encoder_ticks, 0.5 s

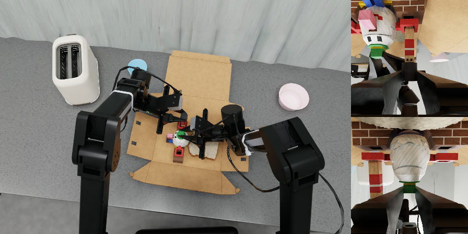R joints 17 128 55 34 -58 -37, 368 16 100, 13 93 -34, -99 14 1, 18. L joints -12 136 98 -44 59 85, 418 15 131, -13 -85 -51, 99 -16 2, 24. Camera 60 52 956, 40 -2 -92, -2 -100 1
2241,3503,2674,2437,1390,1632,18,1909,3596,3167,1542,2715,3010,24

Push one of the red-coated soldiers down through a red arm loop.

2241,3503,2674,2437,1391,1633,0,1911,3613,3156,1568,2716,3015,0
